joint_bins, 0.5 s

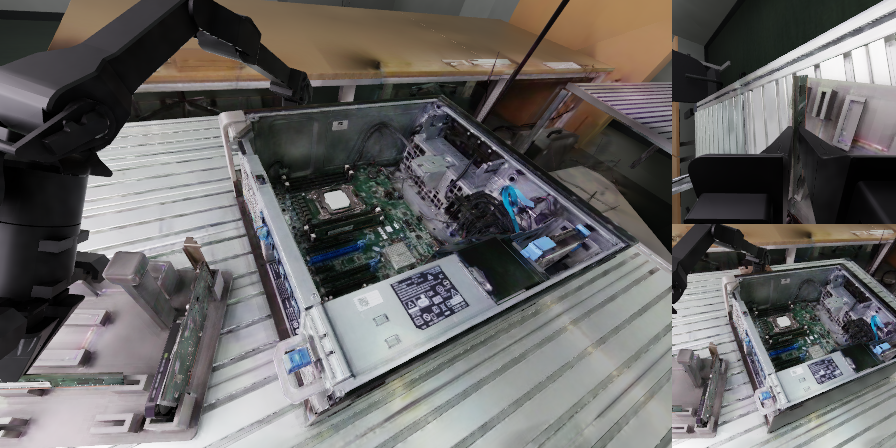R joints -10 148 133 -32 -4 63, 653 -106 80, 69 -5 -73, -70 -34 -63, 4. Camera 678 157 398, -66 2 -75, -13 98 14

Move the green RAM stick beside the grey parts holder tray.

127 124 129 125 127 128 0
